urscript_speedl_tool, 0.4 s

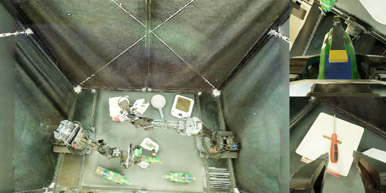R -137 1061 422, -43 60 67, 82 -4 57, 44. L 4 1062 111, 100 8 -5, 1 48 88, 52. Camera 1244, 0 90 43, 100 0 0

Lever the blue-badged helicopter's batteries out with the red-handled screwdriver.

speedl(in_tool([0.010, -0.022, 0.045, -0.03, 0.04, 0.04]), a=5) # right
rq_move(75) # right
speedl(in_tool([0.000, 0.001, -0.001, 0.00, -0.01, 0.02]), a=5) # left
rq_move(211) # left
